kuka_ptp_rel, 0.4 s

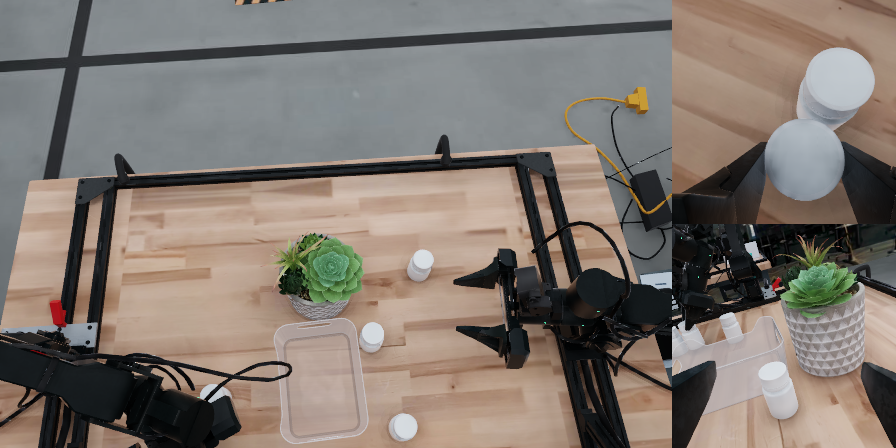R joints -7 10 1 -2 0 15, 30 -219 160, 13 98 -14, 96 -16 -24, 80. L joints -20 82 39 -23 25 37, -176 213 72, -51 -23 -83, -42 91 1, 37. Camera -170 -5 962, 40 -3 -91, -7 -100 0

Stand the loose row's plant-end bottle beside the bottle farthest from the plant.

L: PTP_REL {A1 -0.70, A2 0.70, A3 -0.50, A4 1.42, A5 -0.25, A6 -0.44}
L: GRIP(62.4)
